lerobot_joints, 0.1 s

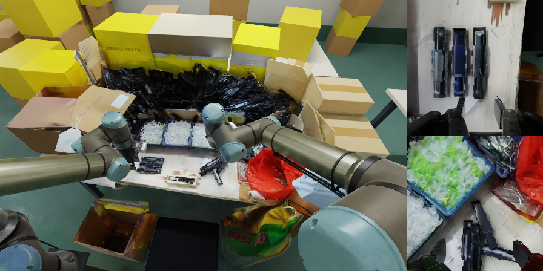R joints 121 -66 94 -124 -101 -99, 512 -75 129, 18 -12 -98, -76 -65 -6, 88. L joints 55 -80 123 -133 -90 -125, 453 326 60, 0 1 -100, -100 0 0, 42. Camera 0 -55 864, 64 7 -77, 10 -99 0
{"right_j1.pos": 120.6, "right_j2.pos": -65.9, "right_j3.pos": 93.8, "right_j4.pos": -124.1, "right_j5.pos": -101.3, "right_j6.pos": -99.1, "right_grip.pos": 100, "left_j1.pos": 55.0, "left_j2.pos": -80.4, "left_j3.pos": 123.1, "left_j4.pos": -133.1, "left_j5.pos": -89.6, "left_j6.pos": -124.5, "left_grip.pos": 48}

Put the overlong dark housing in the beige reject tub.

{"right_j1.pos": 120.6, "right_j2.pos": -65.5, "right_j3.pos": 93.8, "right_j4.pos": -124.5, "right_j5.pos": -101.3, "right_j6.pos": -99.2, "right_grip.pos": 100, "left_j1.pos": 55.0, "left_j2.pos": -80.4, "left_j3.pos": 123.1, "left_j4.pos": -133.1, "left_j5.pos": -89.6, "left_j6.pos": -124.5, "left_grip.pos": 48}
